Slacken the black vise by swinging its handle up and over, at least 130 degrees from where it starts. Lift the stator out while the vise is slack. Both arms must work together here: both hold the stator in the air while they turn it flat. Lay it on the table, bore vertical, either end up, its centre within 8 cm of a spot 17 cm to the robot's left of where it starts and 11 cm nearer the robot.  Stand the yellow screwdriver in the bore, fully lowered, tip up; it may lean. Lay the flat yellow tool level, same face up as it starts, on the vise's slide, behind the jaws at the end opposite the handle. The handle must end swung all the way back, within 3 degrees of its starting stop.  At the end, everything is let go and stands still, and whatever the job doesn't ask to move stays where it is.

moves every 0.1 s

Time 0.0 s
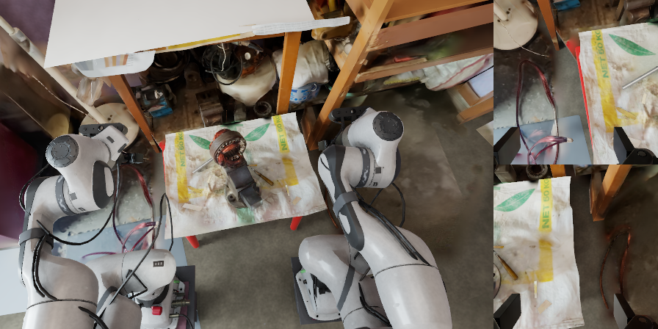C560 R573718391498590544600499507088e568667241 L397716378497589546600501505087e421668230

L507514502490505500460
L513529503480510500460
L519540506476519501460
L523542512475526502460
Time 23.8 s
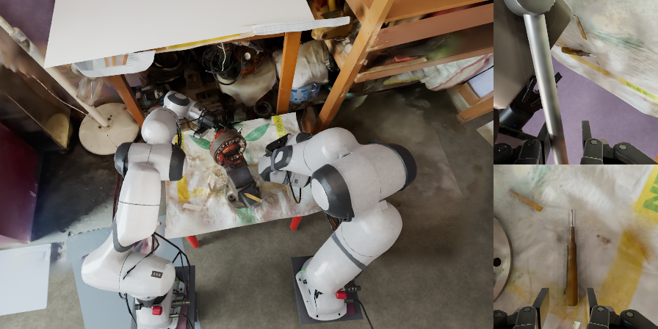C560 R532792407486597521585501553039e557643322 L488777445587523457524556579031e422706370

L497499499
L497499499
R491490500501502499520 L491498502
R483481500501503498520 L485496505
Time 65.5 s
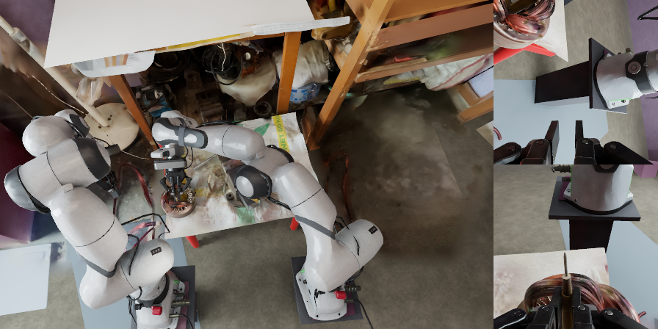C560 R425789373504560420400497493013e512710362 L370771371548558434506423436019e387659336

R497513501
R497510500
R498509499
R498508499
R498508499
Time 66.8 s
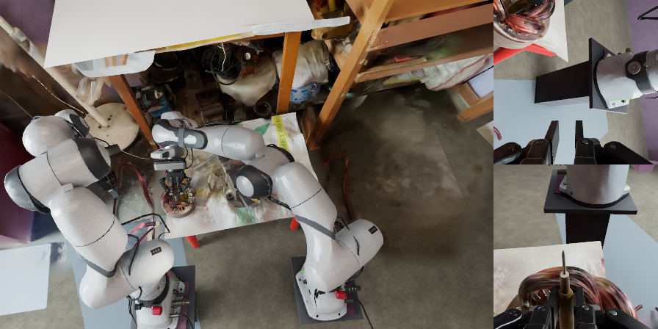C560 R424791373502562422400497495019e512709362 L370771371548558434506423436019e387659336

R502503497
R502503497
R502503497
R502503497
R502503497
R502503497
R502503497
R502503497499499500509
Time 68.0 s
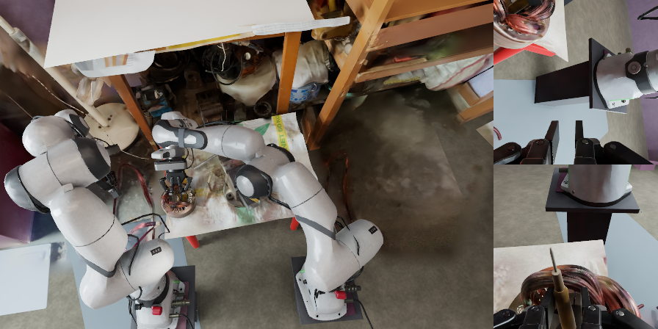C560 R425792374503562422400497494028e512708362 L370771371548558434506423436019e387659336

R499501496
R499501496
R499501496
R499501496
R499501496
R499493500
R499486504
R499473509499500500512
R499460514499500500512
R498440515499500500509
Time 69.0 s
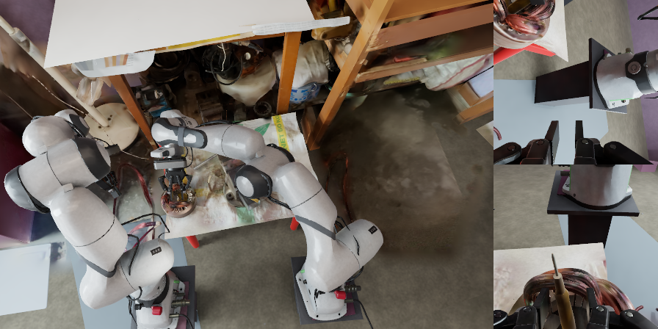C560 R425788374503562422400496493040e512708362 L370771371548558434506423436019e387659336

R498424515
R498436512
R498454508
R499474505498502499500
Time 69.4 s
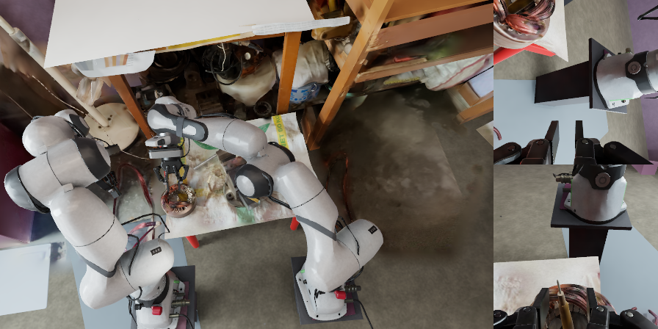C560 R424774377504564423400496492039e512705361 L370771371548558434506423436019e387659336

R500485503497502499500
R500489503497502499500
R500489504497503499500
R498489506498503500500
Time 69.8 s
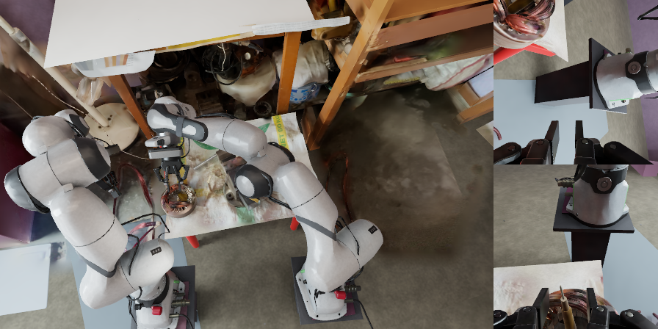C560 R425773376505562422400499492039e512706361 L370771371548558434506423436019e387659336

R496490507499503501500
R496490508
R496491508
R497494506
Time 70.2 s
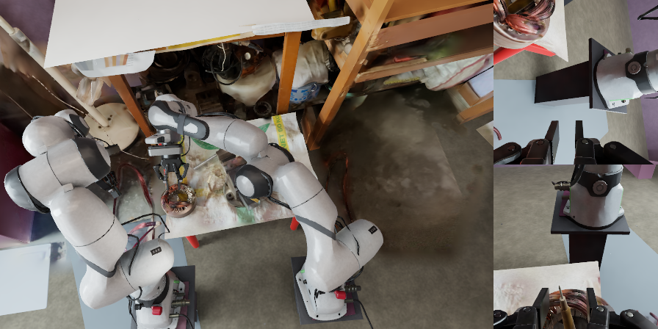C560 R424771377503561421400498494039e512707361 L370771371548558434506423436019e387659336

R498497503
hold
R500502498
R500502498
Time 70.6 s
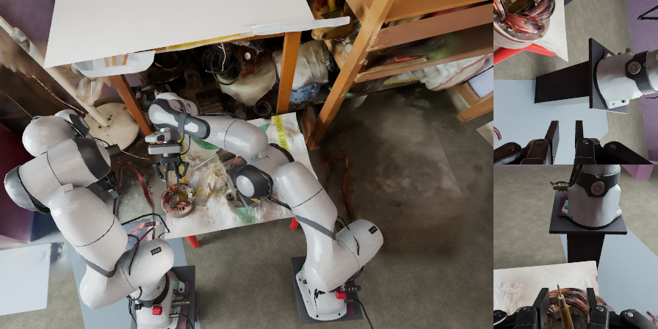C560 R424770378502562421400497495039e512708361 L370771371548558434506423436019e387659336

hold
hold
hold
hold
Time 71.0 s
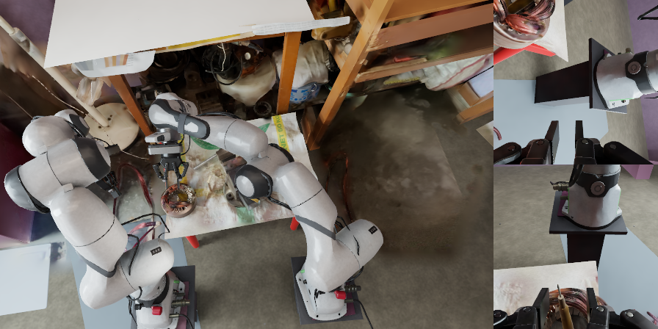C560 R424770378503561421400497495039e512708361 L370771371548558434506423436019e387659336

hold
hold
hold
hold
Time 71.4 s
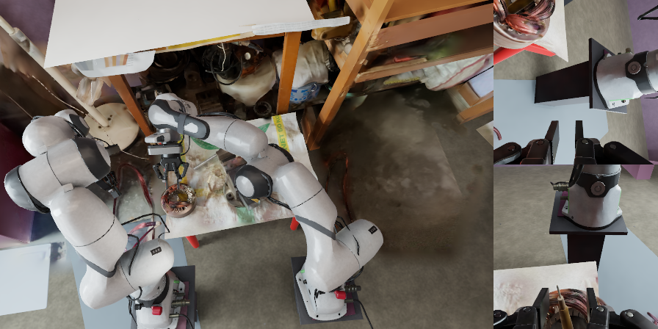C560 R424770377503561421400497494039e512708361 L370771371548558434506423436019e387659336

hold
hold
hold
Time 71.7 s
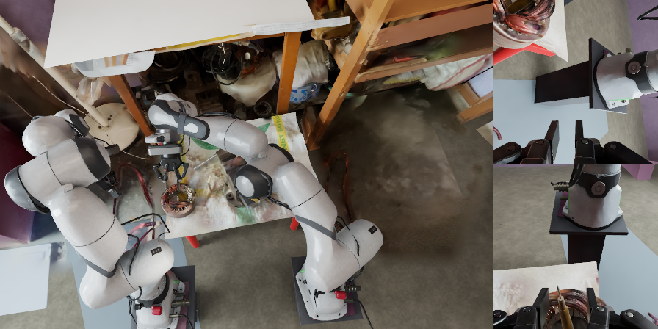C560 R424771377503561421400497494039e512708361 L370771371548558434506423436019e387659336

R500499502
R501499502
R501499502
done
